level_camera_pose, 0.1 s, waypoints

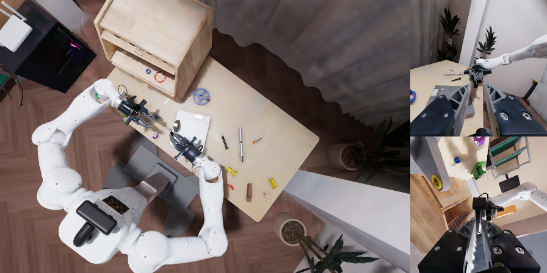R -158 1076 60, -71 -2 70, -64 -40 -66, 12. L -256 1040 111, 80 13 -59, -53 -32 -79, 24. Camera 1280, 0 100 5, 100 0 0
R461769265429498570436460434012 L436760278580513441447468421024

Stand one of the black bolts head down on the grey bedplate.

R458768266427495568439462431000 L436760278580512442448468421024
